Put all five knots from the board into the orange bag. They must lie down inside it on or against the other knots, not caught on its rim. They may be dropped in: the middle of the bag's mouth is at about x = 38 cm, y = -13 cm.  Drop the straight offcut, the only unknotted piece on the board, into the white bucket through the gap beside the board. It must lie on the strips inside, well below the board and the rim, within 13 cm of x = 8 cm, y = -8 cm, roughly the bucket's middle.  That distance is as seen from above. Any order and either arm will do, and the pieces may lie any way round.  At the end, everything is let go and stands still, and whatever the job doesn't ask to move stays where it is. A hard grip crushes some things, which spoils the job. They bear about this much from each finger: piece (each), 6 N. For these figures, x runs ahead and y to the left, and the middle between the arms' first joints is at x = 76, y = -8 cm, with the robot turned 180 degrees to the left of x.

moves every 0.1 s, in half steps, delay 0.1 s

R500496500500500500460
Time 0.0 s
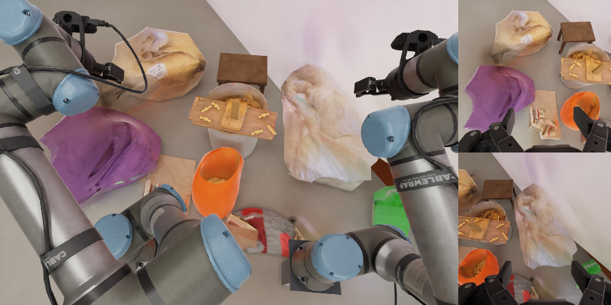C561 R601636369505587549599500489088 L419639384503588548600500492087

R500494500500500500460
R500494500500500500460
R500498500500500500460
R500500500500500500473
R500500500500500500484
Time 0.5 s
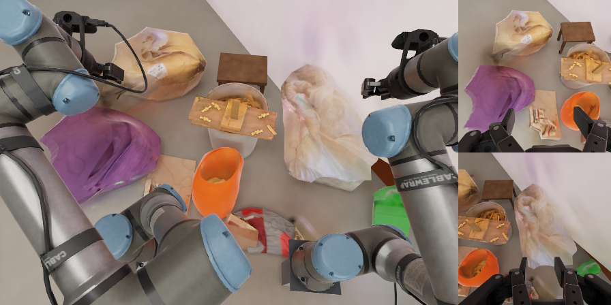C561 R601635369505587549599500489030 L419639384503588548600500492087

hold
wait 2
R497502505
R488510518499504504500
R477524536495510509500
R464540554492518513500
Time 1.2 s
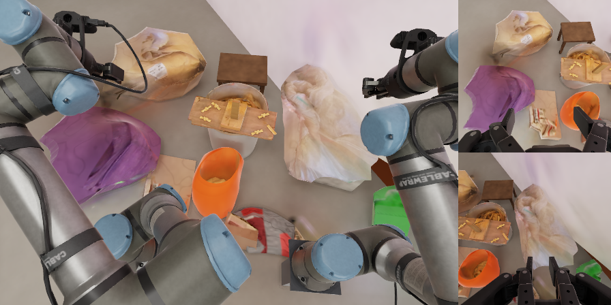C561 R600637372504588548599502487028 L419639384503588548600500492087

R452554570488522514500
R439568582486526516500
R430582589485530518500
R420596591485534520500
R412612590481538521500
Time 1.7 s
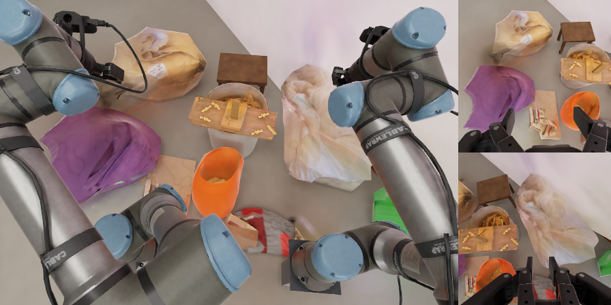C561 R586653390501593537593513465028 L419639384503588548600500492087

R405626585481540519500
R402638577478544517500
R399644570478544513500
R401654557475544512500
R404654547477544509500
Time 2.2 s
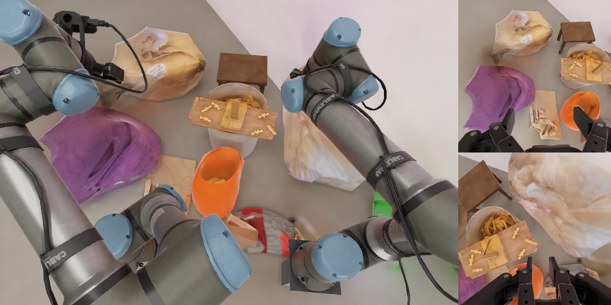C561 R564684407499598521574515434028 L419639384503588548600500492087

R408652534479544509500
R414648523481542505500
R423642511482538503500
R434630502484534500500
R445612496486530500500
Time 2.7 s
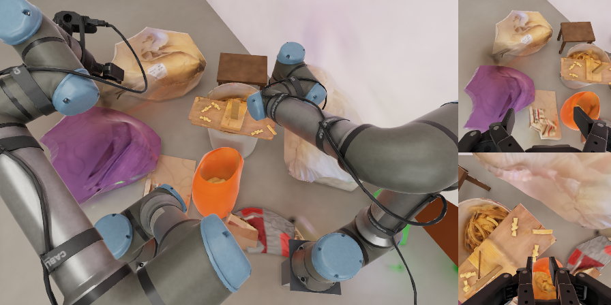C561 R546717412499600506548506413028 L419639384503588548600500492087

R457594494488524500500
R469570495492518499500
R481542497496512501500
R492518497
R497506496
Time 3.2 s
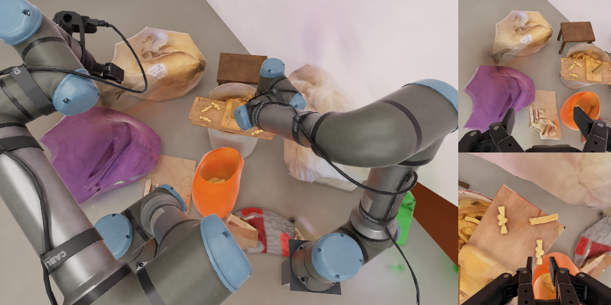C561 R539731412500600500536500407028 L419639384503588548600500492087

hold
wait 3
R500512500
R498522500
R498530500
R498530500
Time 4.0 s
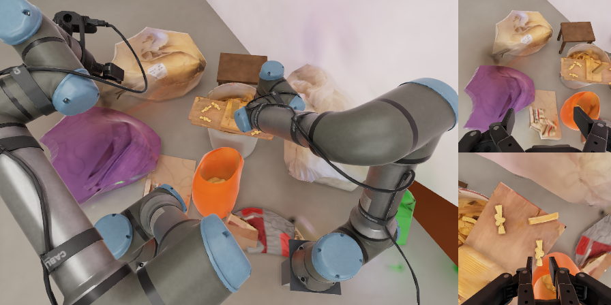C561 R539734411500600500536501407028 L419639384503588548600500492087

R500530498
R500530498
R500528498
R500528500
R500524500
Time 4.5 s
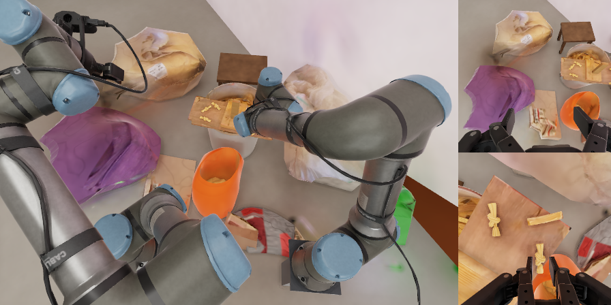C561 R539740411500600500536501407028 L419639384503588548600500492087

R500520500
R500514500
R500512500
R500506500498498500487
R500504500498498500487
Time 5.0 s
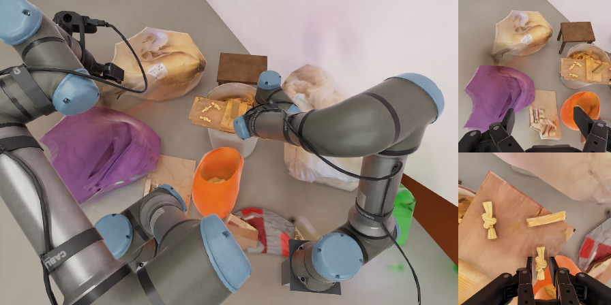C561 R539744411500600500536500407027 L419639384503588548600500492087

R500502500500498500489
hold
R502496500
R502488500
R502480500
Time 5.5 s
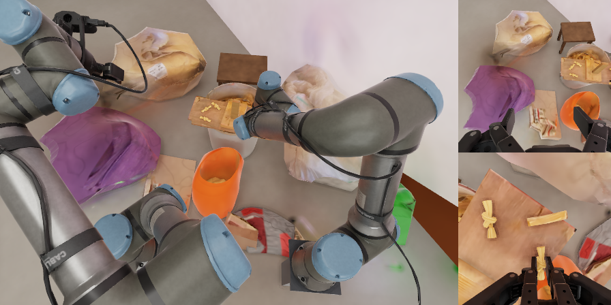C561 R539743411500600500537500407016 L419639384503588548600500492087

R500472502
R500466502
R500464502
R500464502
R499462504
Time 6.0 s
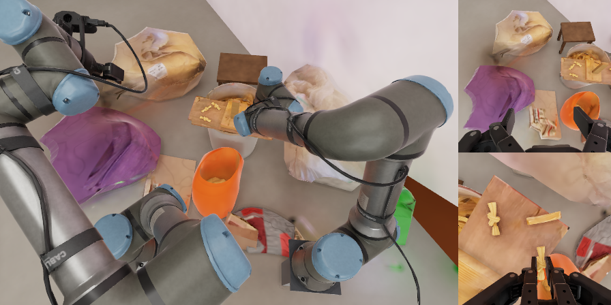C561 R539737411500600500537500407016 L419639384503588548600500492087

R499474504
R501486504
hold
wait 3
R478500487
R421508447500498500500
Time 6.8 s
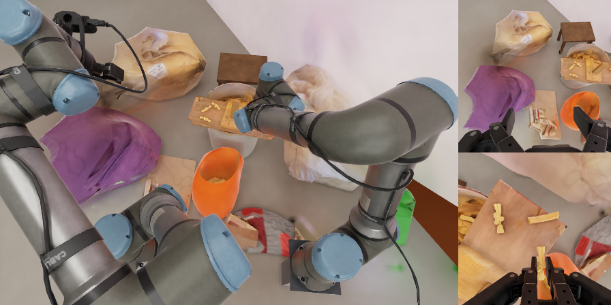C561 R538734411500600500537500407016 L419639384503588548600500492087

R354518388500496500500
R316524339500494500500
R323524318500494500500
R359522329500494500500
R413516377
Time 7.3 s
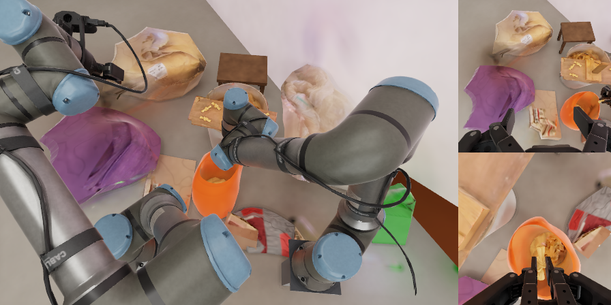C561 R503739378500600500540500408016 L419639384503588548600500492087

R463508441
R492502485
hold
hold
hold
R500496500500498500512
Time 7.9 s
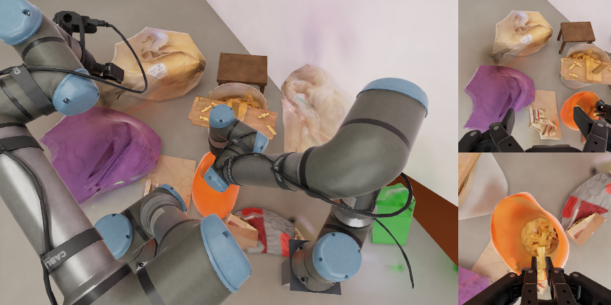C561 R498740371500600500541500409016 L419639384503588548600500492087

R500494500500498500512
R500494500500498500511
hold
hold
hold
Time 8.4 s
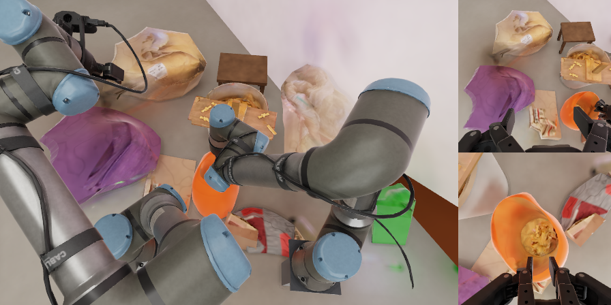C561 R499739371500600500542500409028 L419639384503588548600500492087

hold
hold
R509498517
R531492560
R566486618
R607482664
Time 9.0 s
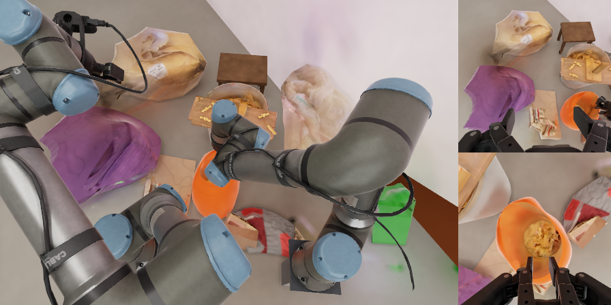C561 R503737381499600500542501409028 L419639384503588548600500492087

R647478685
R675478684
R684480663
R664484625
R614490576
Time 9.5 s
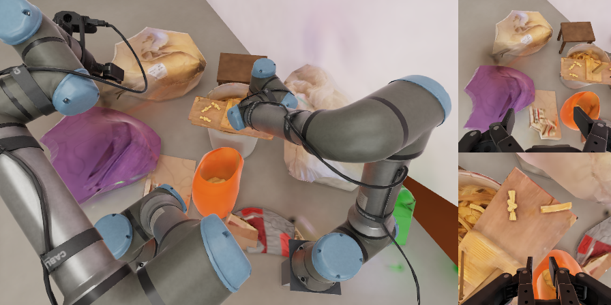C561 R540732419499600501542501409028 L419639384503588548600500492087

R553498533
R513504506
R502504498
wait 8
R501506510
R501510520
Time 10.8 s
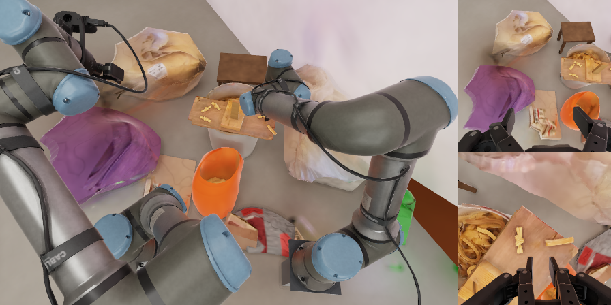C561 R547732423500600500542500409028 L419639384503588548600500492087

R502512528
R500512528
R502514526
R500514526
R502516524
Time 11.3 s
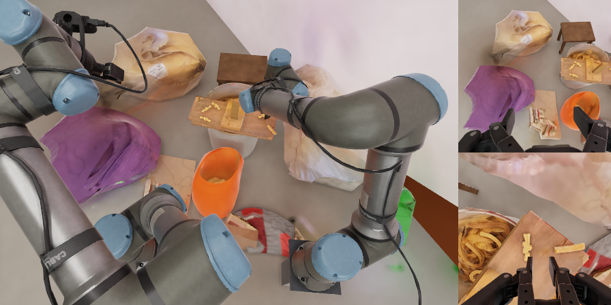C561 R547735429500600500542500409028 L419639384503588548600500492087

R502518524
R501520522
R501520520
R500522516
R500522512
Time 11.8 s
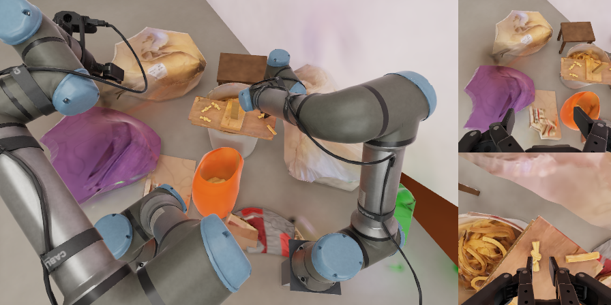C561 R548740433500600500542500409028 L419639384503588548600500492087

R499518510
R499514506
R499510504
R498508502
R500506502500502500487
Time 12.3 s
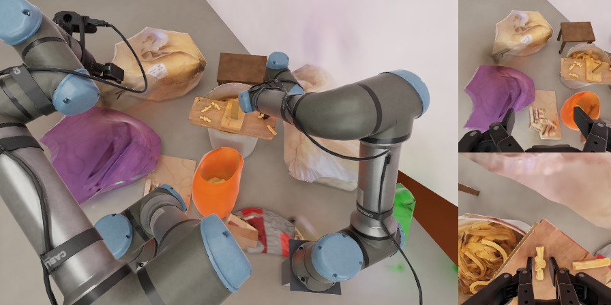C561 R548743434500600500542500409028 L419639384503588548600500492087

R500502500500502500487
R500500500500502500489
hold
R500492500
R500486500
R502478498
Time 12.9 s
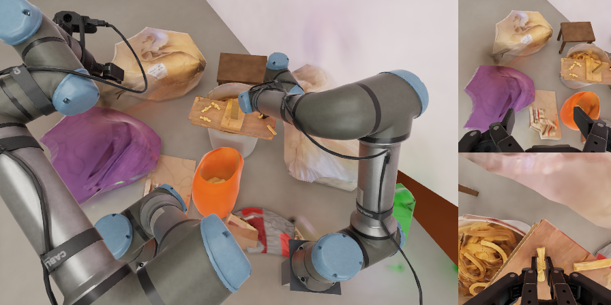C561 R548743434500600500541500409015 L419639384503588548600500492087

R501472496
R503468492
R504468487
R506470483
R506472483
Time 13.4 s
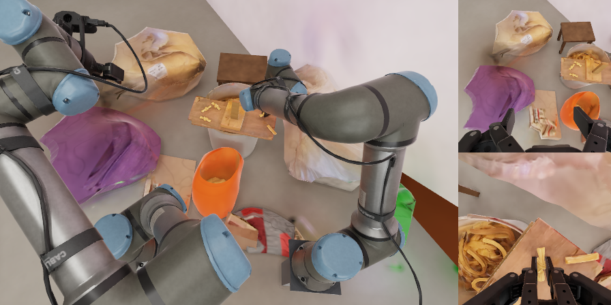C561 R549738432500600500541500409015 L419639384503588548600500492087

R507474481
R507474481
R509474478
R509476476
R506484485
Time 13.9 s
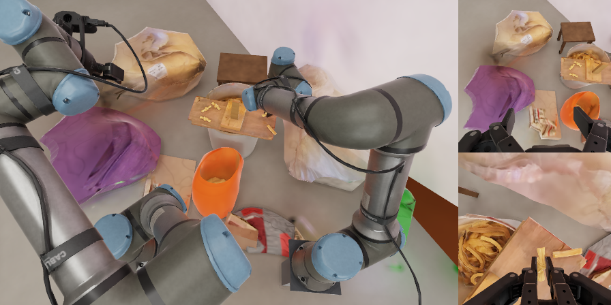C561 R550732427500600500541500409015 L419639384503588548600500492087

R501492494
hold
R498496500
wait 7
R480502489500498500500
R429508460500496498500
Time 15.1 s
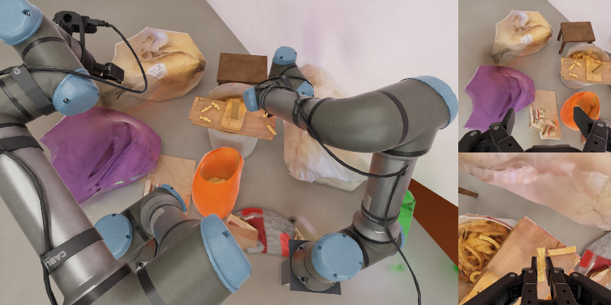C561 R550731426500600500541500409015 L419639384503588548600500492087

R366518413500492498500
R320526365500490500500
R307530328500488500500
R321530312500486500500
R353528314500488500500
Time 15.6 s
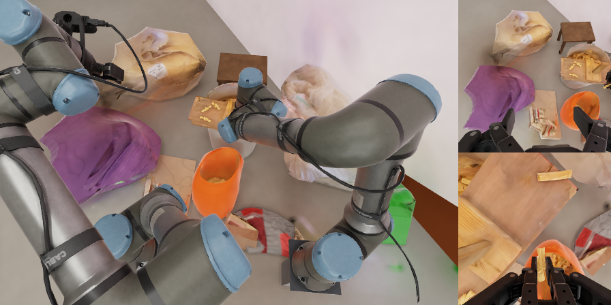C561 R513736396500600500548500412015 L419639384503588548600500492087

R396524342500490500500
R440516394500494500500
R475508451
R496502488
hold
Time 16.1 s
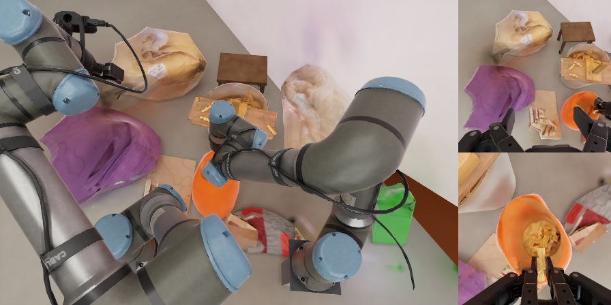C561 R499739374500600500552500415015 L419639384503588548600500492087

hold
hold
R502498500500500500512
R502496500500500500512
R502496500500500500511
hold
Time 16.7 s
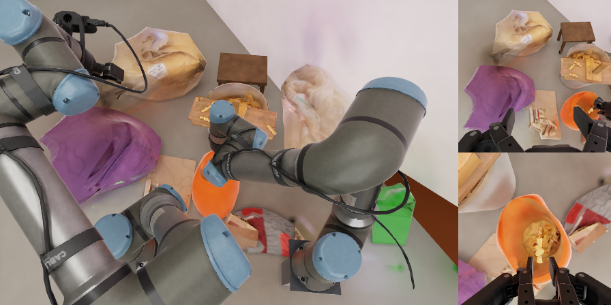C561 R499739374500600500552500415027 L419639384503588548600500492087

hold
hold
hold
hold
R495498507
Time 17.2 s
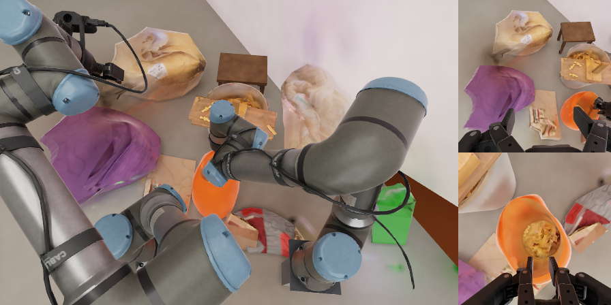C561 R499739374500600500552500415027 L419639384503588548600500492087

R484494527
R468490557500496500500
R456488585
R447484609500494500500
R444482628500494500500
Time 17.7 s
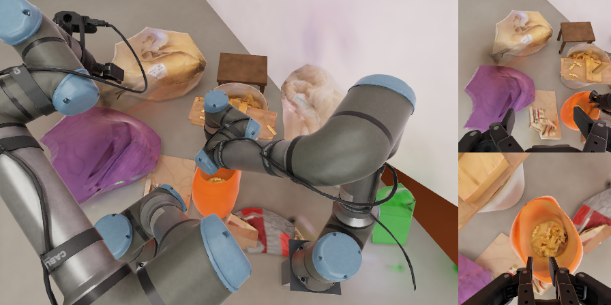C561 R492736388500600500554500416027 L419639384503588548600500492087

R446482643500492500500
R454486650498492500500
R464488651498492500500
R475490647500492500500
R486492638500492500500
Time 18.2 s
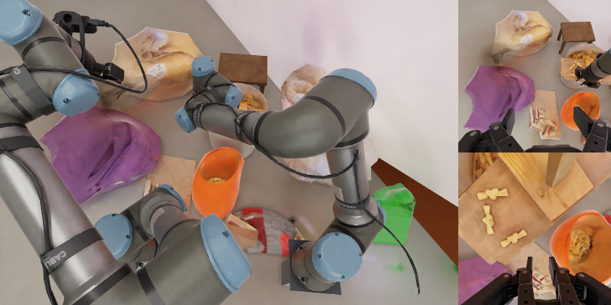C561 R482732421500600500560500420027 L419639384503588548600500492087

R494496622500494500500
R501498601500494500500
R503502576
R503502548
R501504522
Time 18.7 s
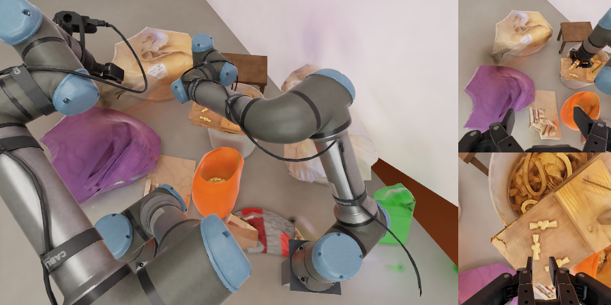C561 R482731443500600500563500422027 L419639384503588548600500492087

R501504504
hold
hold
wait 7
R500510500
R500520500
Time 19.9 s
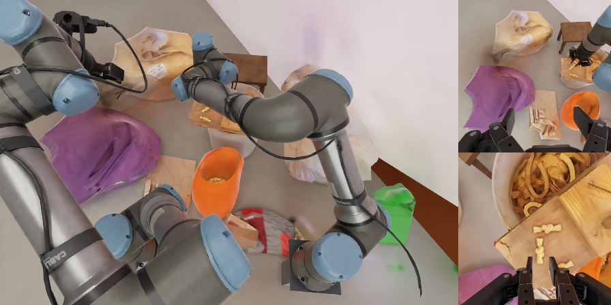C561 R482732443500600500563500422027 L419639384503588548600500492087

R502528500
R502528500500498500500
R502528502
R502528502
R502528500
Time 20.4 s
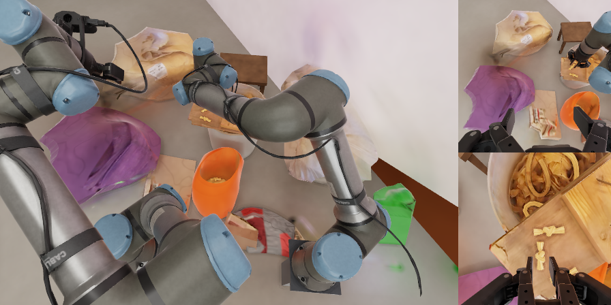C561 R482738444500600500563500423027 L419639384503588548600500492087

R500526500
R500522500
R500520500
R500514500
R500510500
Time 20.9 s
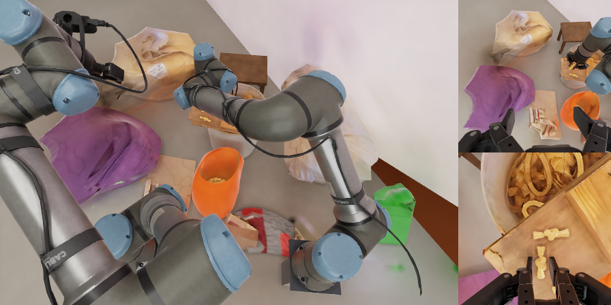C561 R482743443500600500563500423027 L419639384503588548600500492087

R500504500500500500488
R500502500500500500488
R500502500500500500489
hold
R500494500
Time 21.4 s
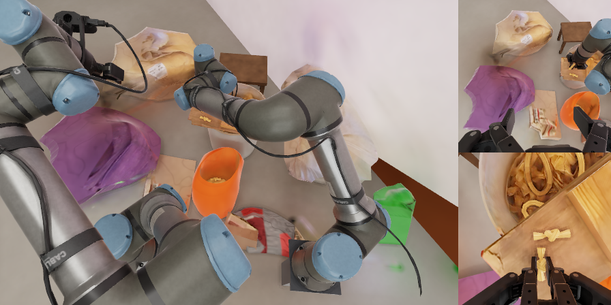C561 R482744443500600500563500423016 L419639384503588548600500492087

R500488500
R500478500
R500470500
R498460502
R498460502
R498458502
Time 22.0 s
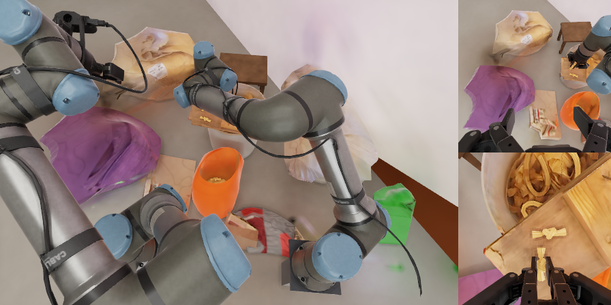C561 R483739443500600500563500423016 L419639384503588548600500492087

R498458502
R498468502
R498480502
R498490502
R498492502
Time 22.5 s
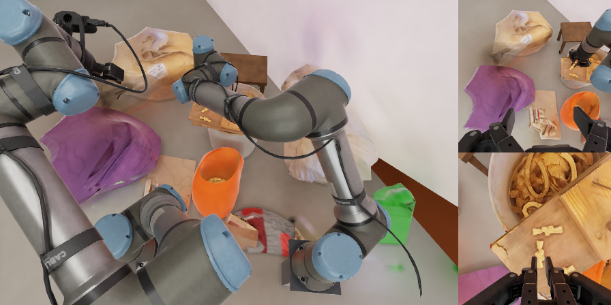C561 R483735443500600500563500423016 L419639384503588548600500492087

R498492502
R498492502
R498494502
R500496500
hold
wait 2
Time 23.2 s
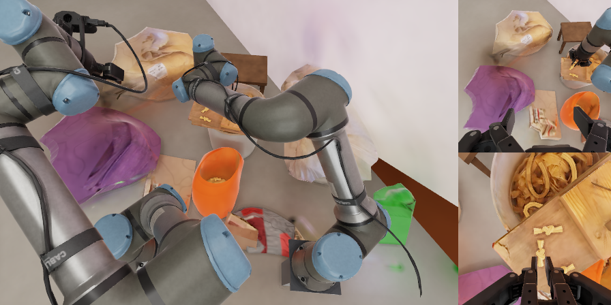C561 R482734443500600500563500423016 L419639384503588548600500492087

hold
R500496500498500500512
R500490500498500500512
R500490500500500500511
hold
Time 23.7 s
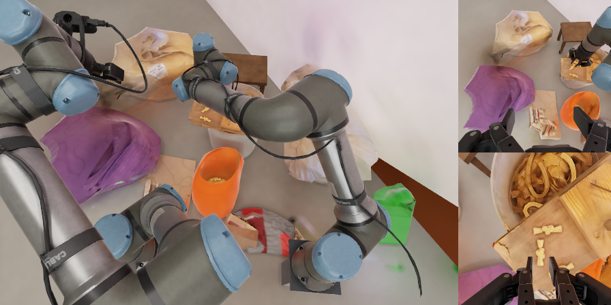C561 R483733443500600499563500423027 L419639384503588548600500492087

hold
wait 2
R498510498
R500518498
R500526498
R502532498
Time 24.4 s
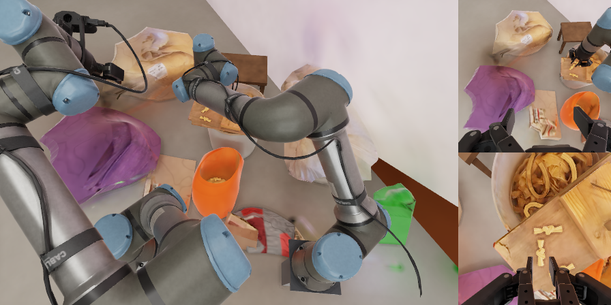C561 R482734443499600500563501423027 L419639384503588548600500492087

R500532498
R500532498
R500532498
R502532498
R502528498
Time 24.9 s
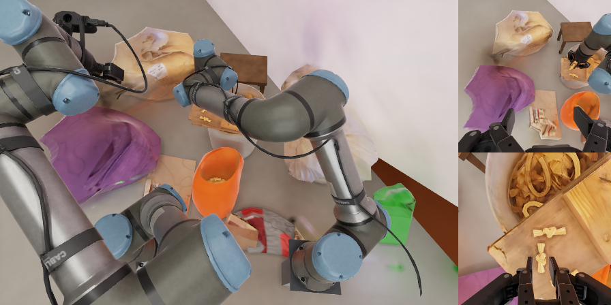C561 R482740443499600500563501423027 L419639384503588548600500492087

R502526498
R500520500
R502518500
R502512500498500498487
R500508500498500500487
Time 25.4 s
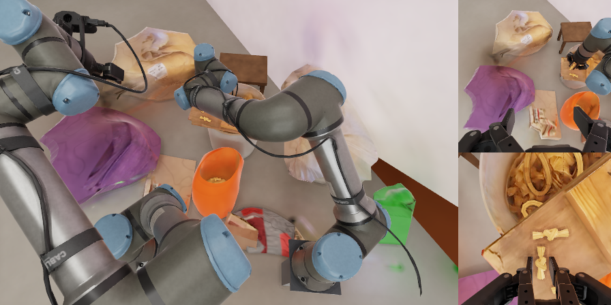C561 R482743443500600500563501423026 L419639384503588548600500492087

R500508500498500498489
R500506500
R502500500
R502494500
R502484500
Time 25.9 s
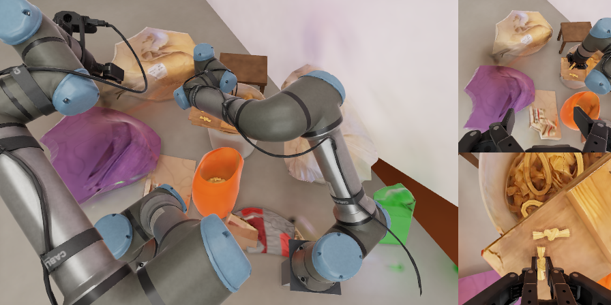C561 R483743443500600499563499423015 L419639384503588548600500492087

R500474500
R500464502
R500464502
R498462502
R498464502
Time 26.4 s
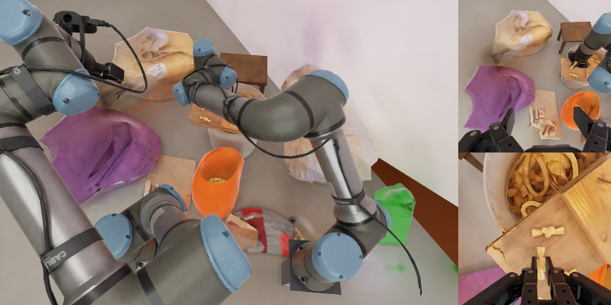C561 R483737443500600499563499423015 L419639384503588548600500492087

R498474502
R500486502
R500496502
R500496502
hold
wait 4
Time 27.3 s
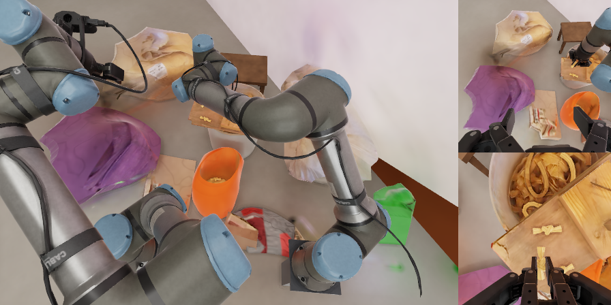C561 R483734443500600499563499423015 L419639384503588548600500492087

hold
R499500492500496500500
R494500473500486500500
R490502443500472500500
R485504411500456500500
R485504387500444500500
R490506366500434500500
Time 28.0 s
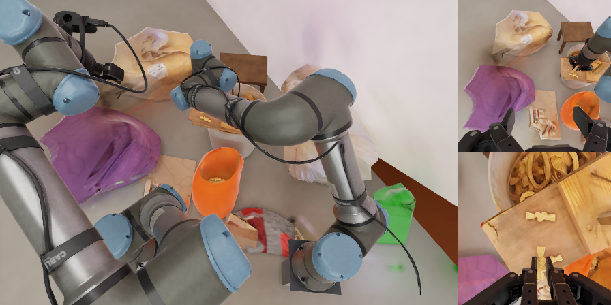C561 R481734430501600500580499440015 L419639384503588548600500492087

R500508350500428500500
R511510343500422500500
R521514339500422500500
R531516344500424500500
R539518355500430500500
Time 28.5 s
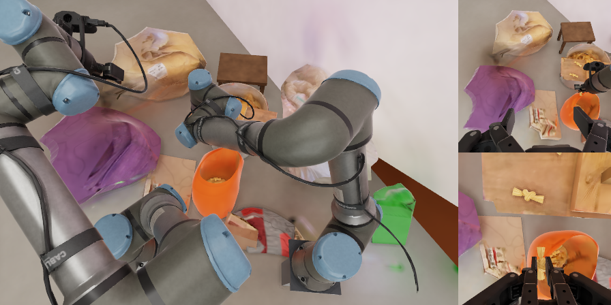C561 R484736395501600500600499495015 L419639384503588548600500492087

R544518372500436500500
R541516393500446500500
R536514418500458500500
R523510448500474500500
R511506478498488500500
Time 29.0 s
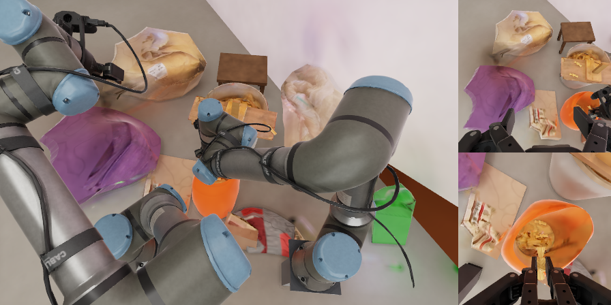C561 R492739372500600500594500534015 L419639384503588548600500492087

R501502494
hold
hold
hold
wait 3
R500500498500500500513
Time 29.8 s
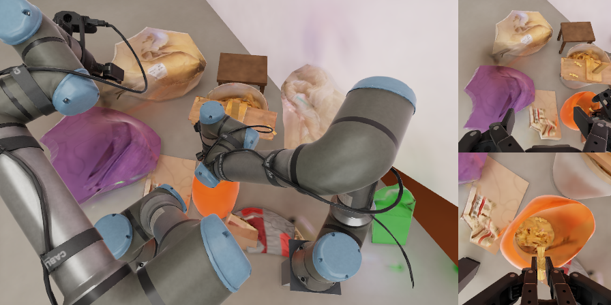C561 R492739372500600499593500536015 L419639384503588548600500492087

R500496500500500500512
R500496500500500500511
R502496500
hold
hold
